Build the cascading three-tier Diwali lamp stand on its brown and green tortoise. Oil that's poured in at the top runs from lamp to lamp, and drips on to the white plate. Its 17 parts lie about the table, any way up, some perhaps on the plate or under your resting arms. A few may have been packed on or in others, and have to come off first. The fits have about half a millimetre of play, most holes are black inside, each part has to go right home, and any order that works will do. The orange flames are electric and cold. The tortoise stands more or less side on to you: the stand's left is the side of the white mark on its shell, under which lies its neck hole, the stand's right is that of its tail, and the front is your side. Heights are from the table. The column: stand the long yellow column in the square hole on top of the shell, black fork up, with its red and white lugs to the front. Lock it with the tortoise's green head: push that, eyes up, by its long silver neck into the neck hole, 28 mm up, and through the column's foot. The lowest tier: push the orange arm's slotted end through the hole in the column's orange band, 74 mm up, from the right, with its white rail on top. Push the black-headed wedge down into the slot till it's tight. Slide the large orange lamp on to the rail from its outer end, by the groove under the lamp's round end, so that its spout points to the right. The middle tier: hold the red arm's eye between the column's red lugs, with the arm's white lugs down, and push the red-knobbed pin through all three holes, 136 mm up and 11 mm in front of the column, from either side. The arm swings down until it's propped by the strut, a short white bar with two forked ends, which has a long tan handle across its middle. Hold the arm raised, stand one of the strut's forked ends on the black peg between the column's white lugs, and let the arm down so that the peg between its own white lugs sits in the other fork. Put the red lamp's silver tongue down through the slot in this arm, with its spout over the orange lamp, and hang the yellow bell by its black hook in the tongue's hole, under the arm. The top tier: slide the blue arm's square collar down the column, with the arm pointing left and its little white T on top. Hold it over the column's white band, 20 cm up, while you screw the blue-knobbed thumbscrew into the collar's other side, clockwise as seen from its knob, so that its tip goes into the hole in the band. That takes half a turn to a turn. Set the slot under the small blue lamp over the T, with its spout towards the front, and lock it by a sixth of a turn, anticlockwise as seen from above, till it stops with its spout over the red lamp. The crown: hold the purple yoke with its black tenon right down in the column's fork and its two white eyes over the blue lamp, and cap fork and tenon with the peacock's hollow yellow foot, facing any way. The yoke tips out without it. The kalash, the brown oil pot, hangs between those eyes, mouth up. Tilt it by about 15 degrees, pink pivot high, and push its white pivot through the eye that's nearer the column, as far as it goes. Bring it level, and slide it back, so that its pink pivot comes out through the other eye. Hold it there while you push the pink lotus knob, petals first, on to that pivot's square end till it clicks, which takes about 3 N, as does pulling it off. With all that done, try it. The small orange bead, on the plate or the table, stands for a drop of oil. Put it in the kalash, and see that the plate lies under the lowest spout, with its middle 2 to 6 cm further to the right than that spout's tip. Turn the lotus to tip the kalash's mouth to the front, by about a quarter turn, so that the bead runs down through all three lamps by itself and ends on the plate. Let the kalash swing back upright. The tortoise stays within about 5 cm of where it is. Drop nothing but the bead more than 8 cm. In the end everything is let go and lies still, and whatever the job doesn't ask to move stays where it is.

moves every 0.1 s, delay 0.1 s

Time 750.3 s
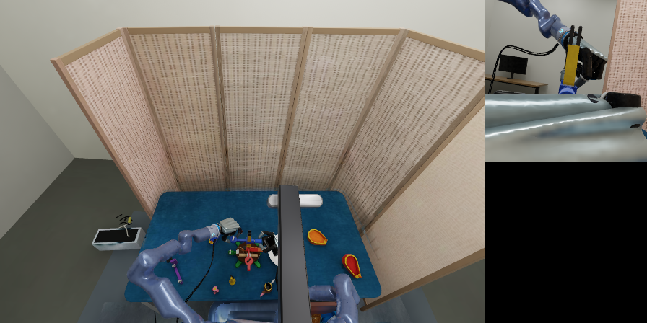C546 R521778369405470495499488599021e605745302 L484772369519589458578512561037e415689310

R499499500480499501490
R499499500479500501490
R499499500479500501490
R499500500479499502490
R499500500479499502490
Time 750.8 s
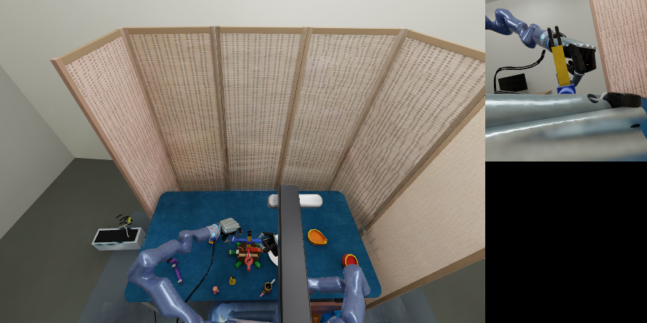C546 R521778369405470505498524597021e611730307 L484772369519589458578512561037e415689310

R500498500479499501490
R500498501479500501490
R499498501480500501490
R500500500500500500490
R500500500500500500490
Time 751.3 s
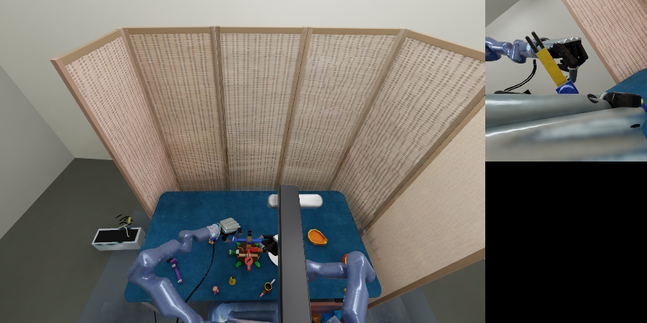C546 R520778368405472512495553585019e609711313 L485772369519589458578512561037e415689310

R500499501497501501490
R500499501497501500490
hold
hold
hold
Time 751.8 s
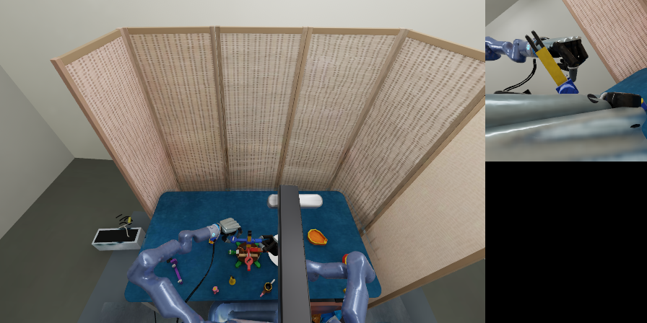C546 R520778368405472513496555584019e609711313 L485772369519589458578512561037e415689310

hold
R501499501500500499490
R501498501500500497490
R501498502500500496490
R501498502501500495490
R501499502501500497490
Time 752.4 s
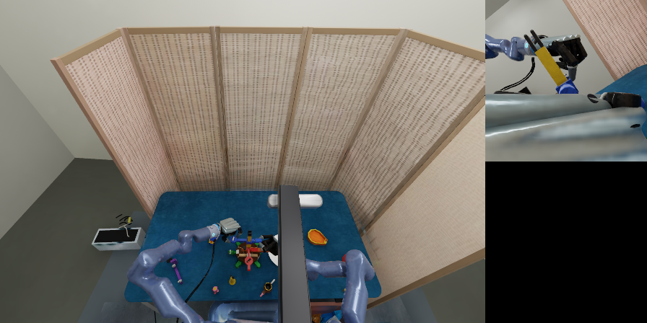C546 R520778368404476513498555584019e608708314 L485772369519589458578512561037e415689310

hold
hold
hold
R500500501492500500490
R499500500485500500490
R500500500500500500490
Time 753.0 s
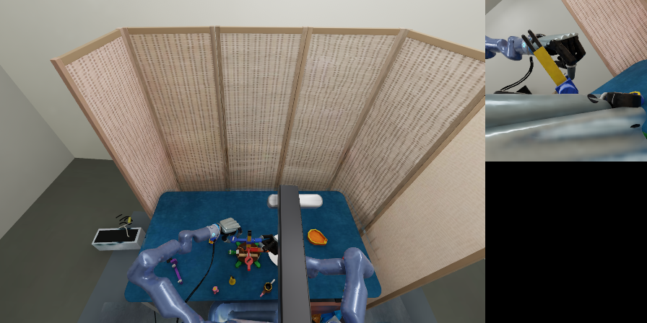C546 R520778368403479514498560580019e606704315 L485772369519589458578512561037e415689310

R500500500500500500490
hold
hold
hold
hold
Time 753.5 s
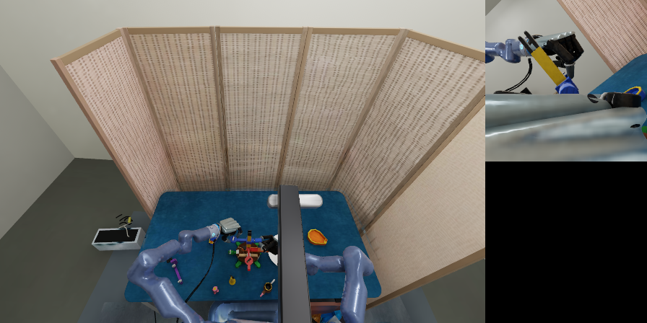C546 R520778368403479514498563578018e604700315 L485772369519589458578512561037e415689310

R500500501500502499490
R500500500500504497490
R500500500500506496490
R501500500500506496490
R501500501500503498490
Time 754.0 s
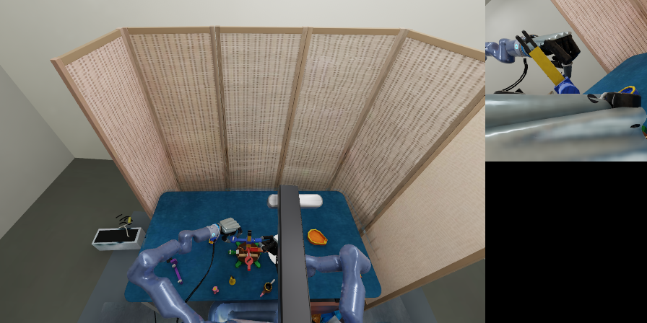C546 R520778368403483520505563578018e601698316 L485772369519589458578512561037e415689310

hold
hold
hold
R501500500492500500490
R500499499484500500490
R500499498480501501490
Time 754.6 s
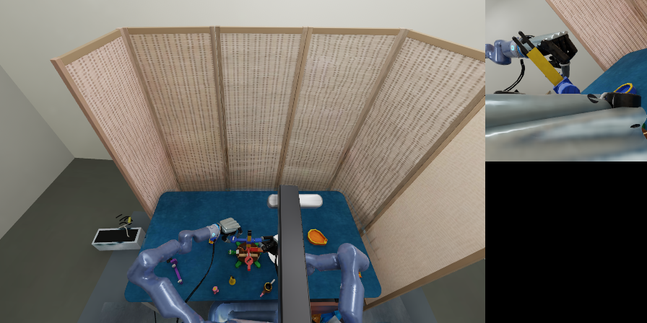C546 R520778367403486521506568573017e595693316 L485772369519589458578512561037e415689310

R501497501480501501488
R502497502481501500492
R499493504482500501500
R499494503482498500500
R500500500500500500500
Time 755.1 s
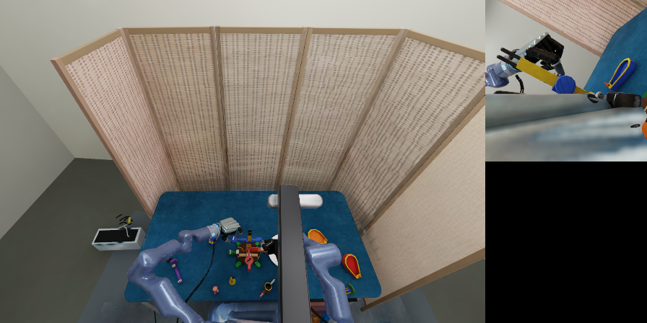C546 R520778367404494526506590543001e566678313 L485772369519589458578512561037e415689310

R500500500500500500500
R501499503495504501500
R501498502
R501499502
R501499502
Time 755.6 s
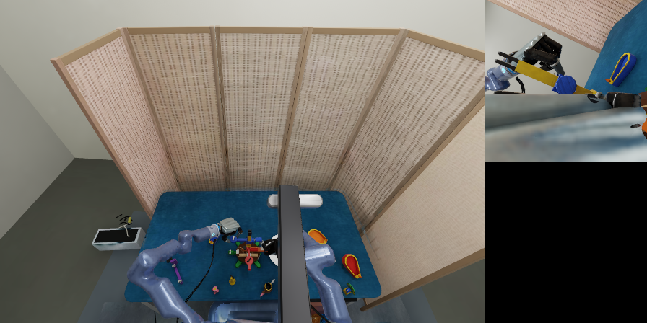C546 R520778367404494526506591540001e562679313 L485772369519589458578512561037e415689310

R501499502500500500540
R500499502500500500540
R499499501500500500532
R500502496499500500512
R500502497499500500506
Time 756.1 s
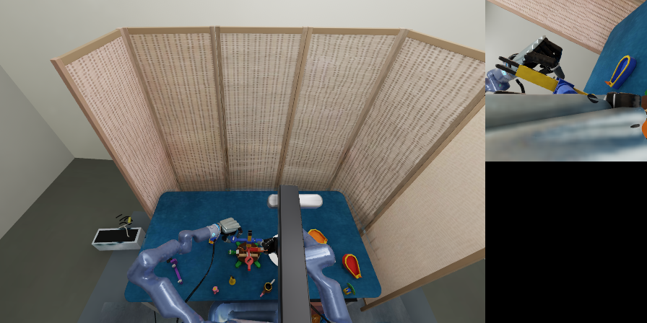C546 R520778368404494526506591541038e562679313 L485772369519589458578512561037e415689310

hold
hold
hold
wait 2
R506496498
R511493496
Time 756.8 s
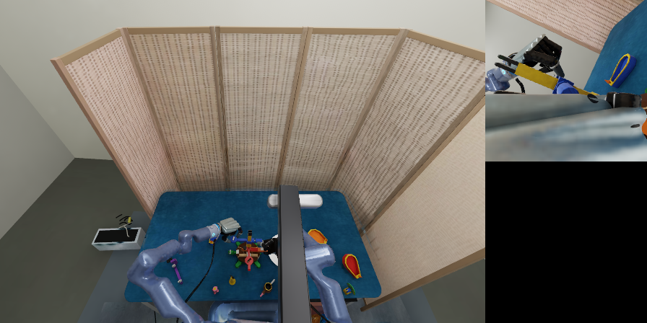C546 R520778367404494526506591540040e562678313 L485772369519589458579512561037e415689310

R522491500504501499500
R529492504507502497500
R528494519512504495500
R521495529516504495500
R513497523511504497500
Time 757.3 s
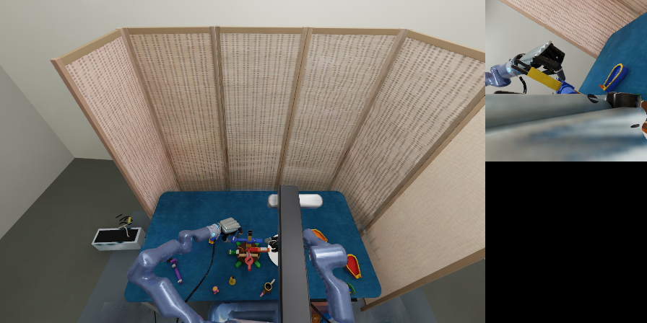C546 R531775370404496526510585552040e572675312 L485772369519589458579512561037e415689310

R513499523511504497500
R511500526516502496500
R514500531519504497500
R513500530520504498500
R507501524521501498500
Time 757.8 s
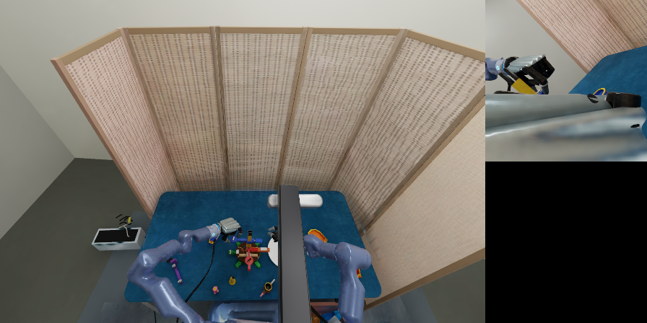C546 R536775383404493529517568572040e594685314 L485772369519589458579512561037e415689310

R503503518520499499500
R499504511520498500500
R498505508521498500500
R495505501520498501500
R494504497520498502500
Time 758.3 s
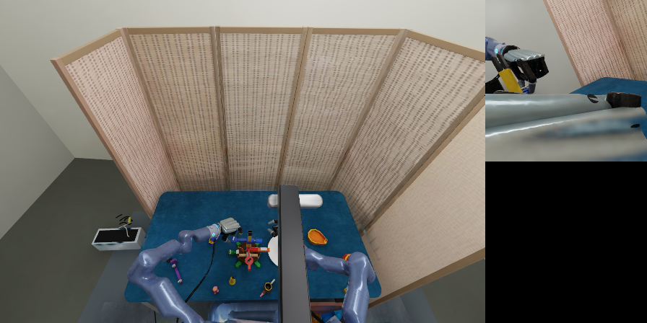C546 R536777389404484523515539591040e610715311 L485772369519589458579512561037e415689310

R492504491520497503500
R492504487520497503500
R491504481519497504500
R490503478519496506500
R490504476517496506500
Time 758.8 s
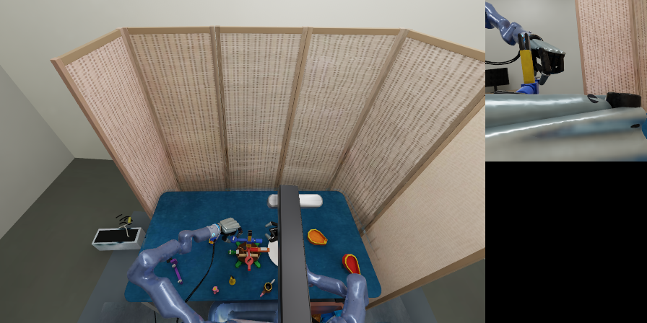C546 R532779383405470511509508599040e612742300 L485772369519589458579512561037e415689310

R492505478514497505500
R493503482512497504500
R496501490507498502500
R497501491505499502500
R499501492505500504500
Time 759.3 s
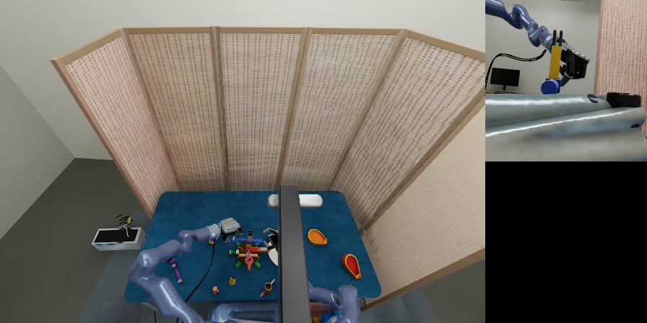C546 R529781375408460500504490599040e606754293 L485772369519589458579512561037e415689310

R498502491505499503500e489506503
R498501492505499503500e489504504
R498500493505499503500
R497501492505499503500
R497500493505499503500
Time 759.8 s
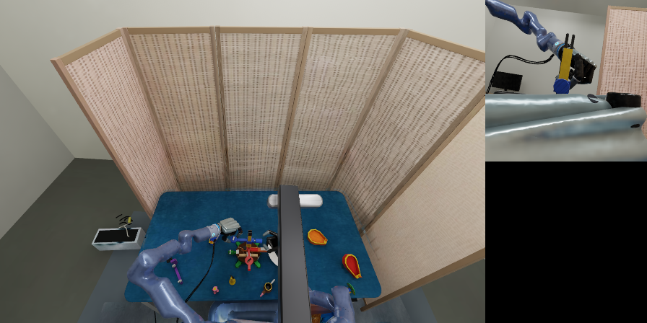C546 R528782371411454496504483598040e601757293 L485772369519589458579512561037e415689310

R498499496503499501500
R499498498
hold
hold
hold
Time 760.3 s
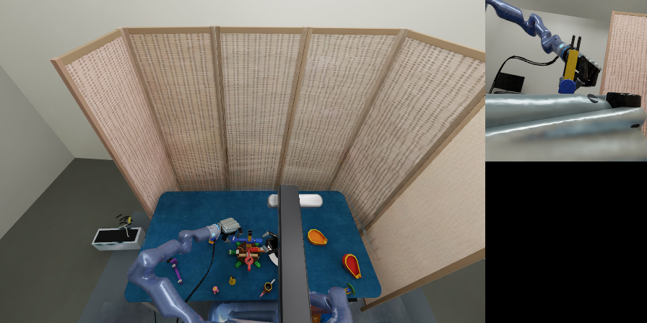C546 R528782369412453494503480598040e599759292 L485772369519589458579512561037e415689310

hold
R496497500500500498485
R492495499500501496485
R492494499500501497493
R494494500500501497500
R493495500500502496500
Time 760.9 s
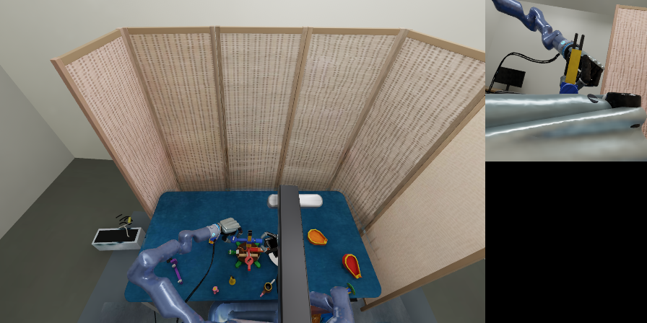C546 R525780369410458493503478598030e600758293 L485772369519589458579512561037e415689310

R493494500499502496500
R495497501499501498493e501495506
R498499504499500500493e497496508
R498500503
hold
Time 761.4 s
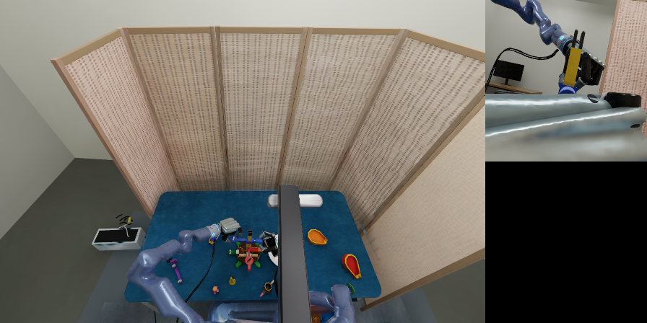C546 R522778369408462495503479598023e601756294 L485772369519589458579512561037e415689310

R500500501500500500479
R500500500500500500479
R500500500500500500486
R500500500500500500486
R500500500500500500486
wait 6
R500499501500500498490
R501498502500499496490
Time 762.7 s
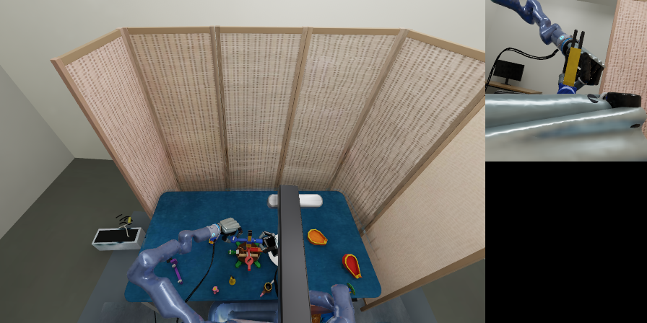C546 R522778369408462495503479598019e601756294 L485772369519589458579512561037e415689310

R502497503500498496490
R501497503500498495490
R501498502500500497490
R502498502
R502499502
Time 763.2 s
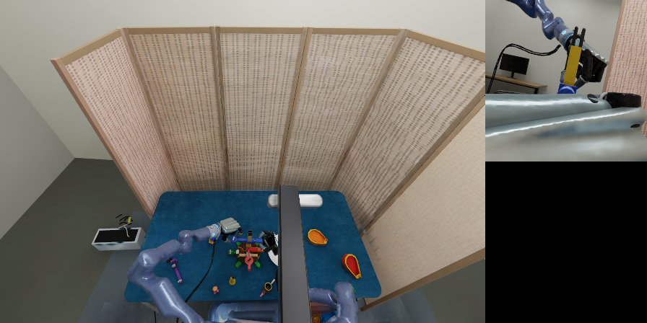C546 R521778369405468492499479598019e604753296 L485772369519589458579512561037e415689310

R502499502
R502499502
R502499502
R502499501
R502499501
R501499501
R500499501
R499499501
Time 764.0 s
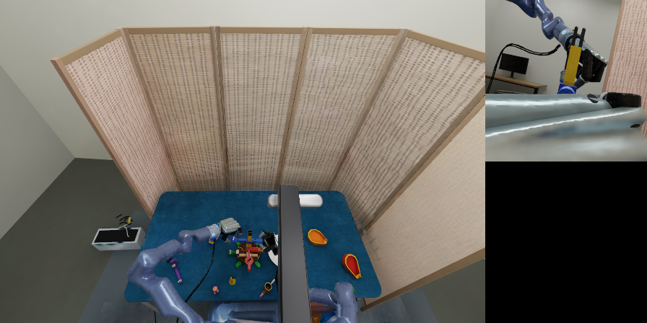C546 R521778370405468493499479598019e604753296 L485772369519589458578512561037e415689310

R498499501
R499499501
R500500500
hold
R500500499
R500500498
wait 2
R499500498492499500490
R499500498484499500490
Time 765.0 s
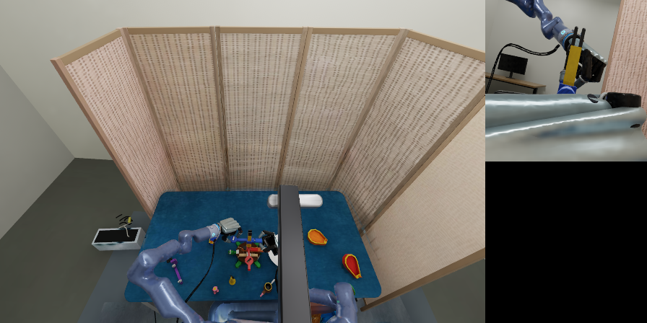C546 R521778369405468494500480598019e605753296 L485772369519589458578512561037e415689310

R499500498480499501490
R499500498480499501490
R499500499480499501490
R498500499479499501490
R498500499479499501490
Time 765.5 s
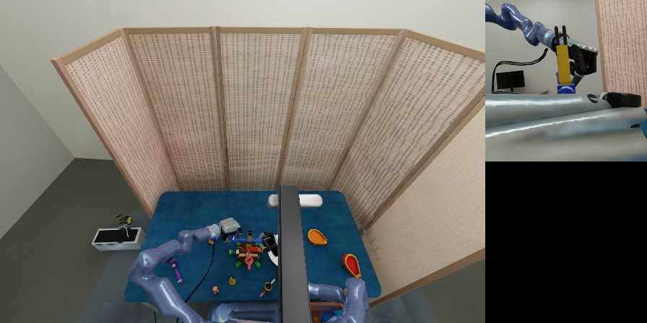C546 R521778369405468504500513599019e613742299 L485772369519589458578512561037e415689310

R498499499480499501490
R498498499481499500490
R498498499481498500490
R499498500481498500490
R500500500500500500490
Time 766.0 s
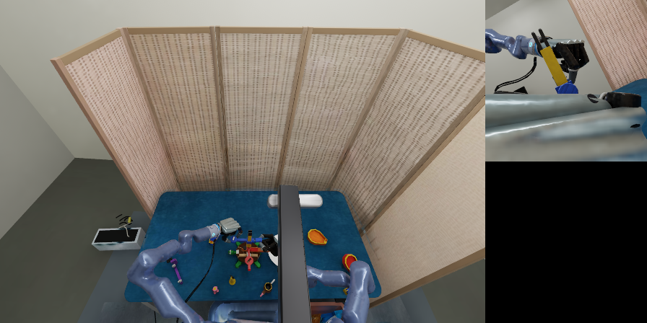C546 R521778369405471513498547588016e614724308 L485772369519589458579512561037e415689310

R500500500500500500490
hold
hold
hold
hold
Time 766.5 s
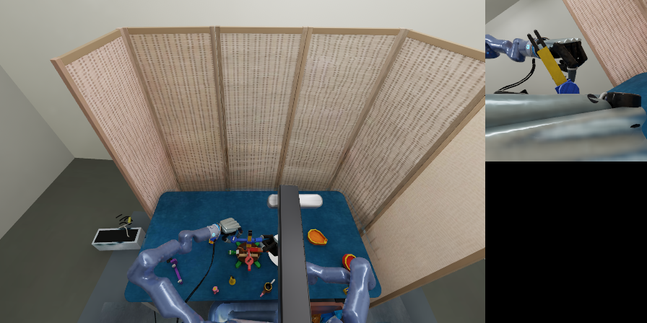C546 R521778368405472514497551586015e613720310 L485772369519589458579512561037e415689310

R500500500500502500490
R500500500500505500490
R500500500500506499490
R500501500500506499490
R500501499500506499490
R501501500500506500490
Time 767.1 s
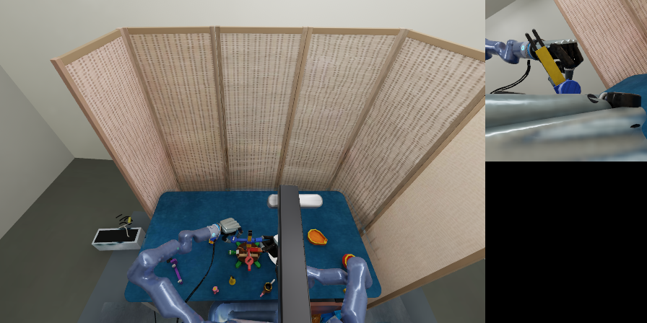C546 R520779368406472521504551586014e611721311 L485772369519589458579512561037e415689310

R501499501501504500492
R501499501501502500493
R501499502501501500495
R500499502
R500499501
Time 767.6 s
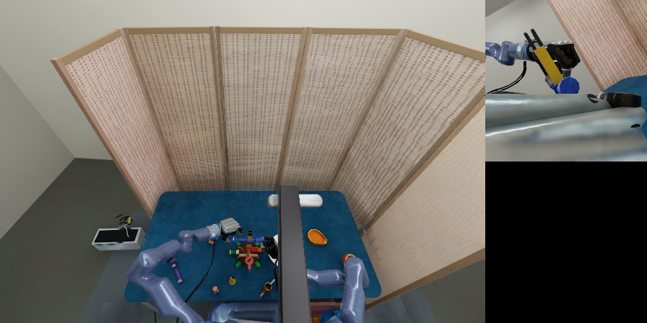C546 R520779368407472526509552585007e609723311 L485772369519589458579512561037e415689310

hold
hold
hold
R500499500492500500497
R499499499485499500497
R499498499482499500498
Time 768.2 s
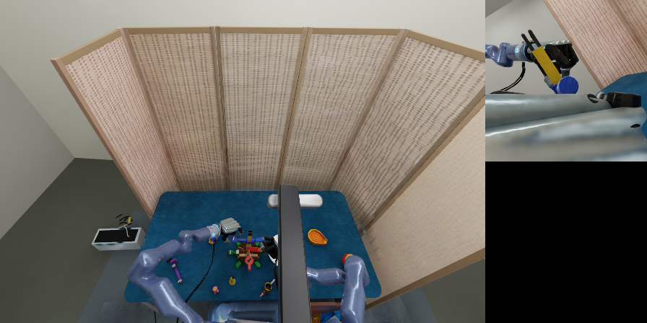C546 R521779368407475528509557582005e608718312 L485772369519589458578512561037e415689310

R498497499482499500499
R498497499482499500500
R498496500481500501500
R498496500481501502500
R500500500500500500500
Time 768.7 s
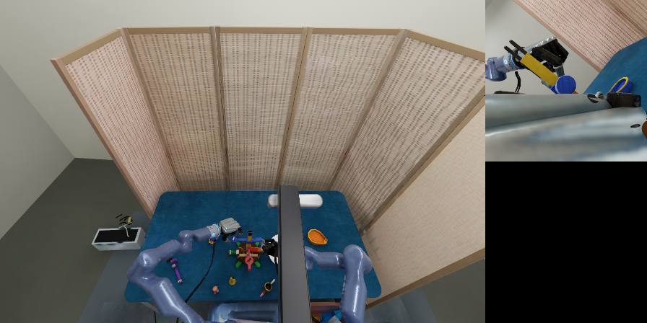C546 R521779367406487532509579560001e602696315 L485772369519589458578512561037e415689310

R500500500500500500500
R500500499500497498500
R498497500
R497499498
R497499498e503504500
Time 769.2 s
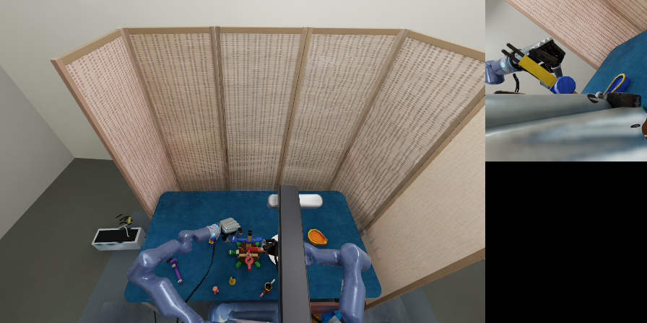C546 R522779367406488533510580558001e598691316 L485772369519589458578512561037e415689310

R497500498e504504500
R497500499
R497500499
R498499499
R498499499
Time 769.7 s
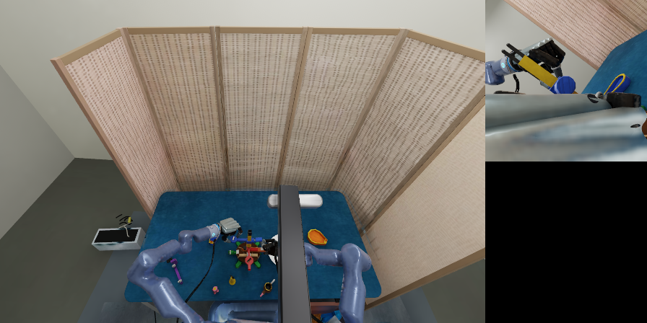C546 R521779367406488533510581558001e599692316 L485772369519589458578512561037e415689310

hold
hold
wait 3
R500500499500502501500
R499501498500505501500
R499501498500506501500
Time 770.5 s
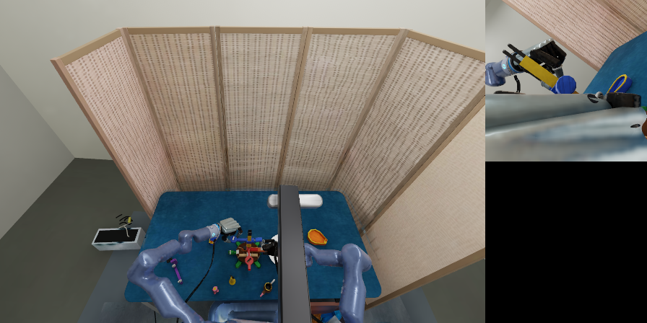C546 R521779367407487535510581558001e599693316 L485772369519589458578512561037e415689310

R499501497500506501500
R502501498500506500500
R502502498499506500500
R503503499499504500500
R503503499
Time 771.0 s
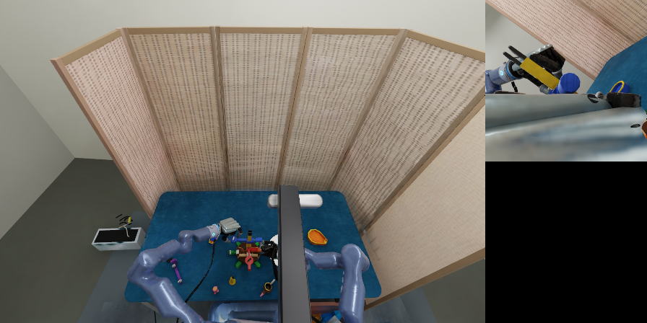C546 R520778366411485543513582556001e600695316 L485772369519589458578512561037e415689310

R503502500
R503502500
R503502500
R502502499
R502501499
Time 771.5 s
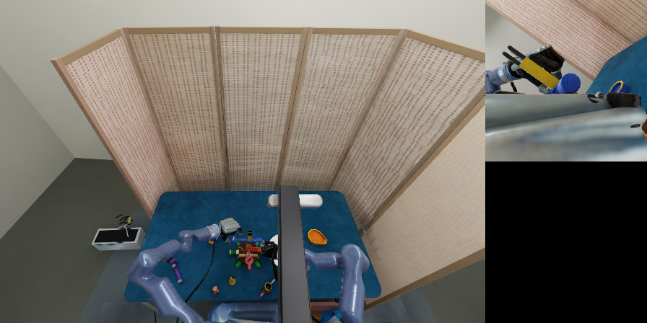C546 R520779366411485544514582556001e600696316 L485772369519589458578512561037e415689310

hold
hold
R500500501
R499500501
R498500500
R496500500
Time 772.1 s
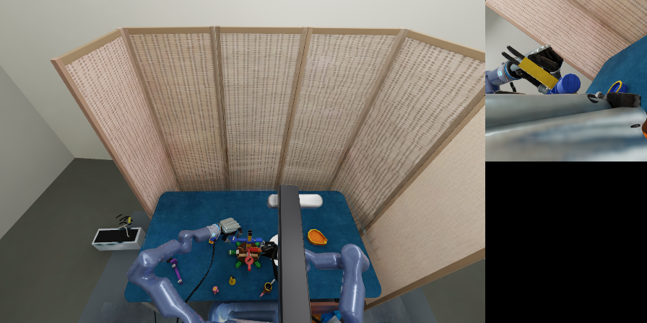C546 R520779366411486544514582556001e600696316 L485772369519589458578512561037e415689310

R497500500
R498499500
hold
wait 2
R498498499492500500500
R498497498484499500500
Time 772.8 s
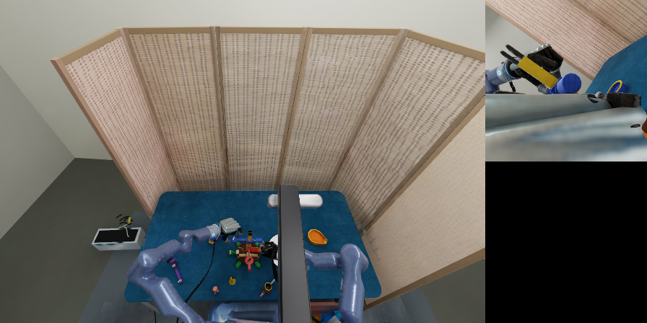C546 R520780366411487543515583554001e599696317 L485772369519589458578512561037e415689310

R498493501480502502500
R499494501477503502500
R499494501475503502500
R499494500475504503500
R499495499477503502500
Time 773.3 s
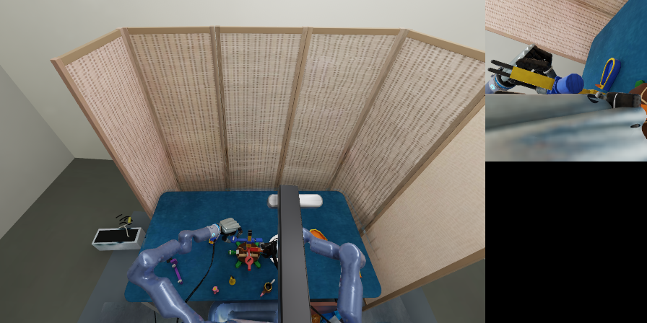C546 R520778365410504543516596525001e594693317 L485772369519589458578512561037e415689310

R499496499478501501500
R499497499479500500500
R499497499479500500500
R498498499487501500500
R498499498496501500500
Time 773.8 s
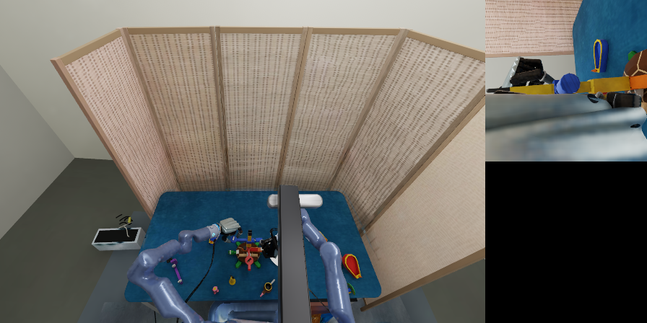C546 R520776366410518540515598489001e581703322 L485772369519589458578512561037e415689310

hold
hold
R501500502
hold
hold
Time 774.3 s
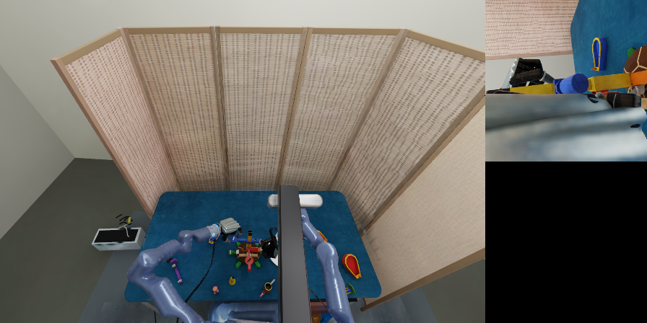C546 R519776365410519540515598488001e578704322 L485772369519589458578512561037e415689310

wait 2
R500500500500500500538
R500500500500500500538
R500500500500500500525
R500500500500500500506
hold
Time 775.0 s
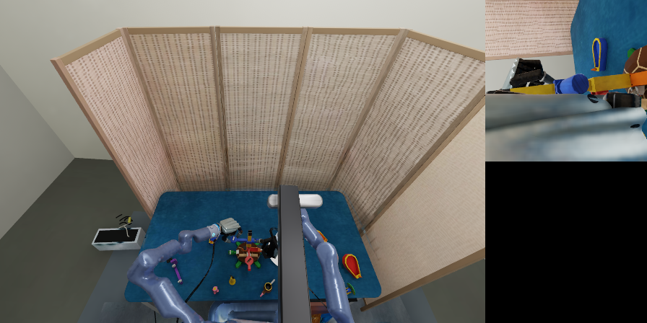C546 R519776365410519540515598488032e579704322 L485772369519589458578512561037e415689310

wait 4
R499500504499501506500
R499500507499502510500
R500501508499503510500
R499500505500502508500
R499500505504502508500
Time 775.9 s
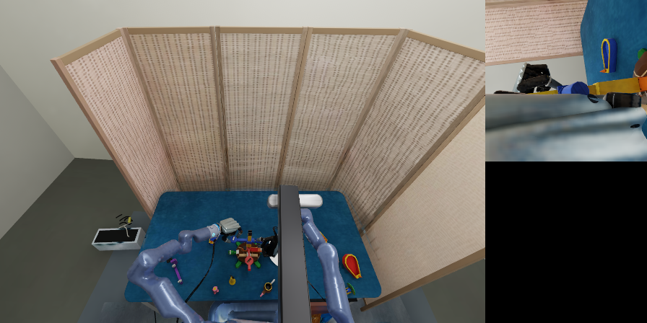C546 R519776368410509542503599487032e582708322 L485772369519589458578512561037e415689310

R499500506508502510500
R501500507514503508500
R501500504518502504500
R501499502520502503500
R502500503520502503500
